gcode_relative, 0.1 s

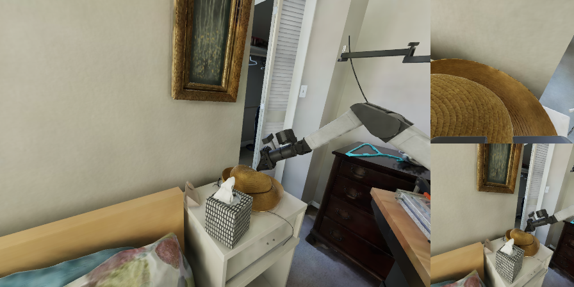R 583 -256 88, 84 -8 -53, -7 -100 3, 0. Camera 441 535 482, 42 -85 -33, -89 -46 5

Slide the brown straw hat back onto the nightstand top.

G91 G1 X0.8 Y-0.4 Z1.3 A-0.1 B-0.2 C0.2 S0.0
